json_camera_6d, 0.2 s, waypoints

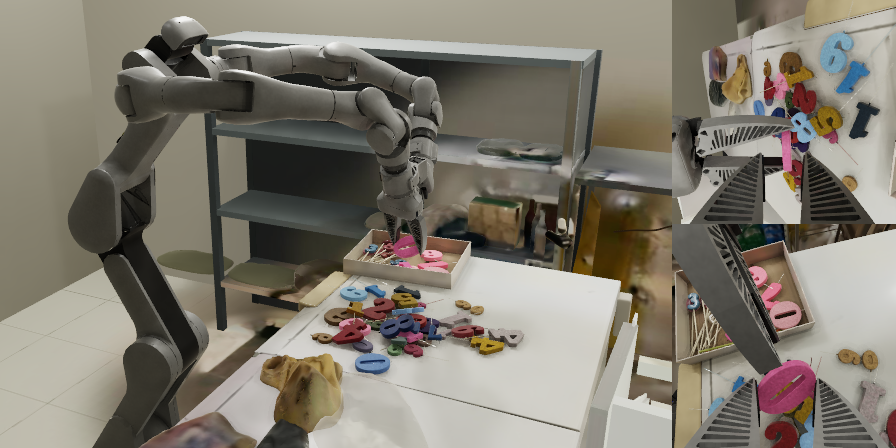R 174 48 1835, 18 73 66, 80 28 -53, 63. L 187 -1 1867, -14 86 -50, 27 51 81, 43. Camera 832, 0 -94 -34
{"right": {"position": [0.174, 0.048, 1.835], "rotation": [0.570, -0.623, 0.536, 0.802, 0.278, -0.529], "gripper": 0.063}, "left": {"position": [0.187, -0.001, 1.867], "rotation": [-0.952, 0.023, 0.306, 0.274, 0.514, 0.813], "gripper": 0.043}}

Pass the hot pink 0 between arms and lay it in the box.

{"right": {"position": [0.174, 0.048, 1.835], "rotation": [0.570, -0.624, 0.535, 0.801, 0.279, -0.529], "gripper": 0.058}, "left": {"position": [0.183, 0.017, 1.862], "rotation": [-0.959, 0.011, 0.283, 0.246, 0.528, 0.813], "gripper": 0.045}}
